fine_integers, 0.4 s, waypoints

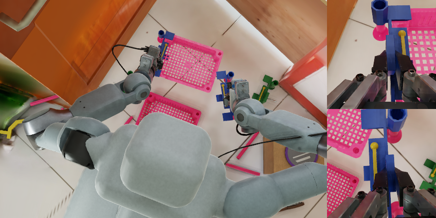R 379 -132 248, 35 18 -92, 48 -88 1, 10. L 457 199 176, 71 2 -71, 4 -100 1, 10. Camera 1 -3 1792, 15 6 -99, 37 -93 0
37908,-13169,24798,-28965,-7379,-5986,1008,45723,19916,17626,-28973,-599,-12023,990

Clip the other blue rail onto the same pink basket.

41369,-16406,22015,-30165,-3781,-6349,0,44068,17752,18061,-29008,-581,-12009,0
